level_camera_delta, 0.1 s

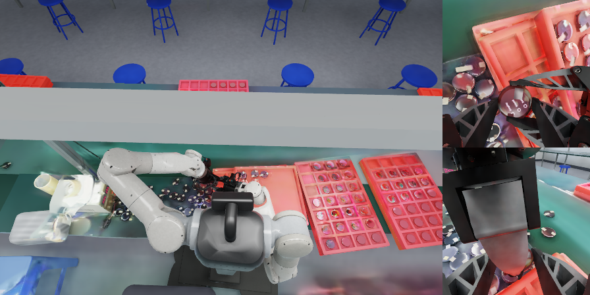R -38 1157 469, -80 46 39, 44 0 90, 40. L -47 1151 467, 38 92 1, 87 -36 -33, 40. Camera 1283, 0 86 51, 100 0 0

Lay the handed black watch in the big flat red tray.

R500500500500500500484 L500500500500500500518
